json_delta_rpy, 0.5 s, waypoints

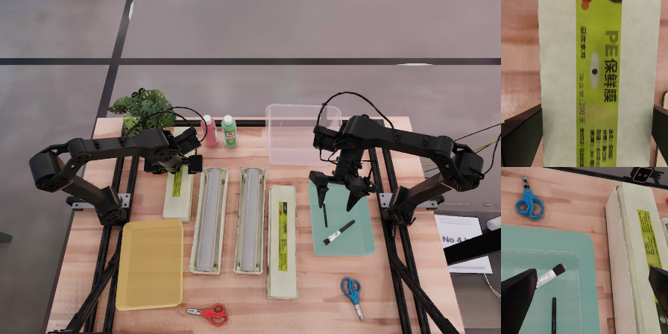R -18 -221 181, -71 20 -67, 5 97 24, 79. L 147 254 65, 19 -1 -98, -1 -100 1, 70. Camera -301 16 1025, 43 0 -90, 0 -100 0

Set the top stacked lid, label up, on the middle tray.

{"right": {"rotation": {"roll": -0.1, "pitch": 0.0, "yaw": -0.2}, "grip": 1.00}, "left": {"position": {"x": -30.4, "y": -15.8, "z": 40.3}, "rotation": {"roll": 0.1, "pitch": -0.1, "yaw": -0.1}, "grip": 0.35}}
